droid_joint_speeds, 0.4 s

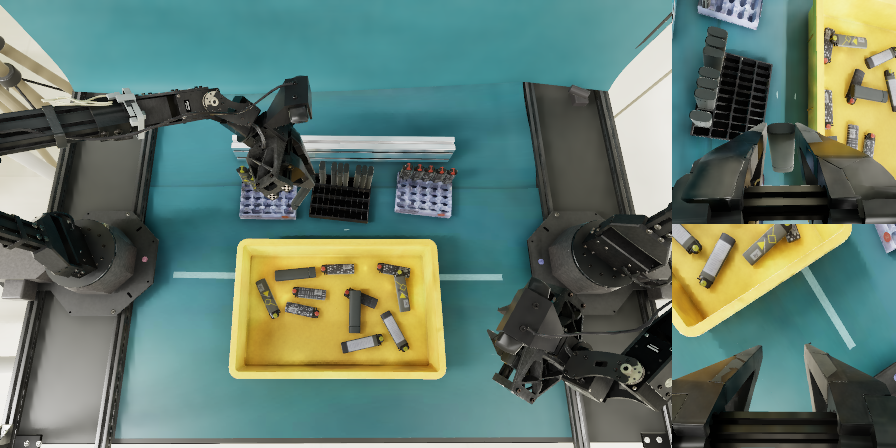R joints 48 -16 34 -28 76 88, -124 -228 177, 33 33 -88, 83 -55 11, 31. L joints 31 -3 28 -47 44 51, 118 61 166, -22 -64 -73, -95 -3 31, 20. Camera -158 24 806, 29 -1 -96, 0 -100 1

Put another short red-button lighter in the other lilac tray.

[0.00, 0.00, 0.00, 0.00, 0.00, 0.00, 0.54, 0.15, 0.06, 0.20, -0.80, 0.01, 1.18, 0.94]
